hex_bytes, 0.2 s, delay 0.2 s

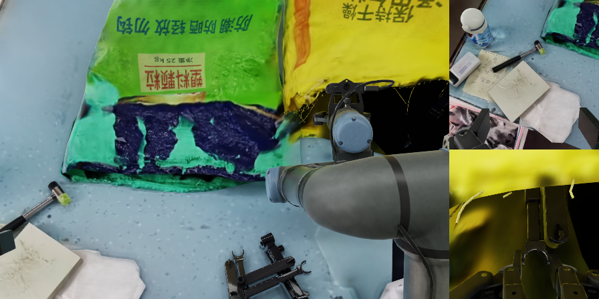R 287 1161 810, 10 74 67, 100 -8 -5, 28. L -368 761 299, -13 86 48, 97 1 25, 87. Camera 1196, 0 85 52, 100 0 0

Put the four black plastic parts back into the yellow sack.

84780686C800800800FF7800800800800800800011
